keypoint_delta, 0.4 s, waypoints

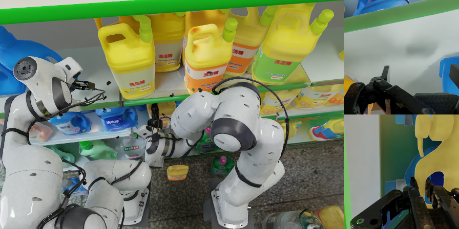R -75 915 592, -2 2 100, 5 100 -2, 17. L -381 740 549, 3 88 47, -100 0 7, 87. Camera 1138, 1 87 49, 100 -1 0

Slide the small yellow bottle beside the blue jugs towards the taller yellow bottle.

R628490518507508499506475501
